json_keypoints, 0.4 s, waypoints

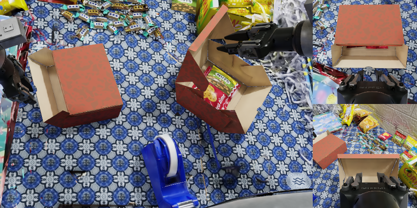R 520 -190 180, 44 52 -73, 76 -64 0, 38. L 463 228 32, 8 -41 -91, -98 -21 0, 30. Camera 7 217 855, 45 -28 -85, -13 -96 25
{"right": {"points": [466.9, -252.6, 267.5, 498.0, -171.0, 180.3, 542.5, -208.5, 180.5]}, "left": {"points": [452.4, 278.1, 141.1, 438.1, 223.1, 32.4, 487.1, 233.6, 32.2]}}

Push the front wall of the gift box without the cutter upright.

{"right": {"points": [412.3, -316.0, 265.5, 420.0, -241.4, 162.8, 484.5, -295.3, 162.9]}, "left": {"points": [458.9, 251.3, 170.6, 445.1, 195.9, 62.2, 493.7, 206.3, 62.1]}}
